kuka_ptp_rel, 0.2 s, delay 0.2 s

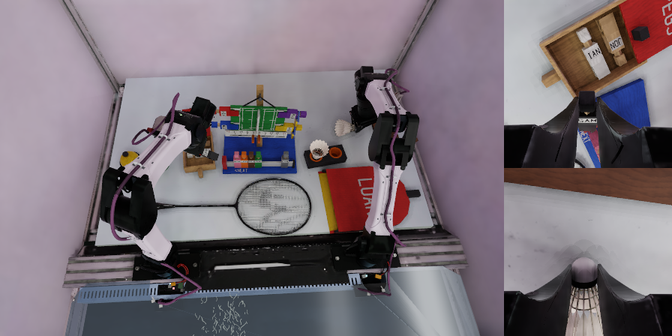R joints -5 138 119 -67 20 77, 474 -373 28, 5 -33 -94, -99 -11 -1, 23. L joints -23 96 77 -57 -28 -93, 348 214 132, 40 35 -85, 90 -35 27, 15. Camera -184 38 978, 47 -1 -88, -4 -100 -2

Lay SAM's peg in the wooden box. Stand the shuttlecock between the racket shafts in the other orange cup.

R: PTP_REL {A1 -0.03, A2 -0.16, A3 -0.29, A4 0.19, A5 0.02, A6 0.01}
R: GRIP(16.3)
L: PTP_REL {A1 3.96, A2 2.84, A3 2.93, A4 -3.34, A5 4.96, A6 -2.00}
L: GRIP(0.0)
